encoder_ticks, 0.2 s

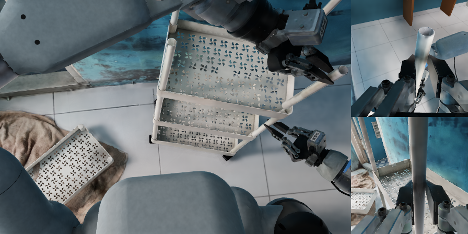R joints -135 57 76 121 50 10 -58, 243 -277 454, 68 70 -22, 70 -71 -10, 16. L joints 107 77 -105 -87 -115 23 53, 245 -276 841, -42 -78 -47, -90 44 8, 16. Camera 83 -11 1395, 21 -2 -98, -10 -100 0
512,2693,2910,3428,2619,2157,1389,16,3261,2921,853,1061,741,2306,2648,16

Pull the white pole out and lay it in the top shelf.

509,2694,2910,3429,2619,2159,1385,0,3250,2884,850,1067,754,2322,2677,0
